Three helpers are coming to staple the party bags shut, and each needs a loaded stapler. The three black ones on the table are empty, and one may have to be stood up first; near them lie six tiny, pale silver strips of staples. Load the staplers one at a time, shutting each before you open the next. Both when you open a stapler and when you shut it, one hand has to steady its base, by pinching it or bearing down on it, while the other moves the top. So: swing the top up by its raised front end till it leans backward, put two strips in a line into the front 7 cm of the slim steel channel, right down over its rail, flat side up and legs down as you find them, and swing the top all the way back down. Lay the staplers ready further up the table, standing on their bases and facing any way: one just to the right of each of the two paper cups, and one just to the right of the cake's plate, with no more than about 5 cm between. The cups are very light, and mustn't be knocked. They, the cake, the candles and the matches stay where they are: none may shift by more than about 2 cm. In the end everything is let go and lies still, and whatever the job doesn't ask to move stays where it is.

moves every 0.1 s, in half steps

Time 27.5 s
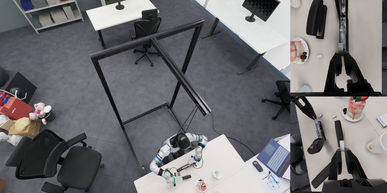C561 R588926254567574506509500400009e523895277 L626943286469587461461526588009e657901344

L497512500
L496510502
L496510507
L496510510
L497510513
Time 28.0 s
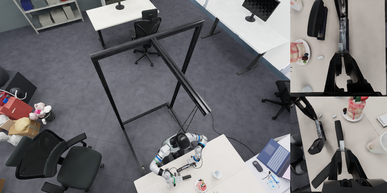C561 R588926254567574506509500400009e523895277 L625943285469586458462529588009e657902344

L497510516507500501491
L497510516507500501491
L497510516507500501491
L498508514
L499508513
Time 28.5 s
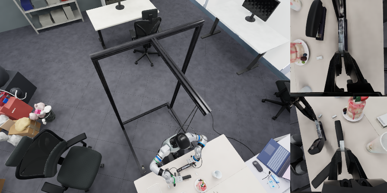C561 R588926254567574506509500400009e523895277 L625944286469586459462529588009e657902344

L499506510
L499506507
L499506507
L500504506
L500504503
L500504503
L500504503
L500504503
L500504503
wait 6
L499502504
L498500506
L498500509
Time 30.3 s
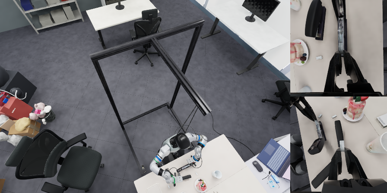C561 R588926254567574506509500400009e523895277 L625944287470586460461527588009e657902344

L496502510
L495496503
L494498500
L497498497
L498498496
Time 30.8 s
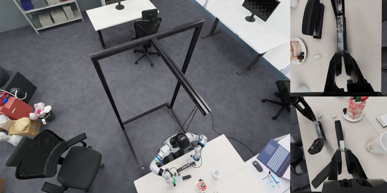C561 R588926254567574506509500400009e523895277 L625945288470587460461527588009e657902345

L498498496
L497496497
L497496497
L497496497
L497498497
L497498497
L497496497
L497498497
L497498497
hold
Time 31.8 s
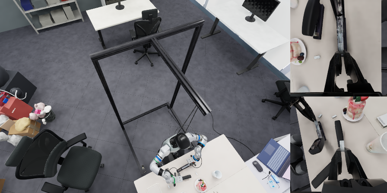C561 R588926254567574506509500400009e524895276 L625945287469587461461526588009e657902345

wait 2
R516484524506492505491 L500498497497500500514
R533468547511486509491 L501498498498500499511
R557464587517474517491 L510482504499500504508
R567476612524468524491 L520466507502502510500
R566528616525468530491 L525474508505504531500
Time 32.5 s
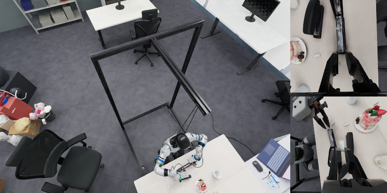C561 R600918268559578523525510404009e536893270 L627943289465586463462523590020e658901347

R555578607523470531491 L527492508509504550500
R545598585516476527491 L527502505509502556500
R541592562508480521491 L527498500505502552500
R530576529502488515491 L520498499503500542500
R523560507499492507491 L516500500502498534500
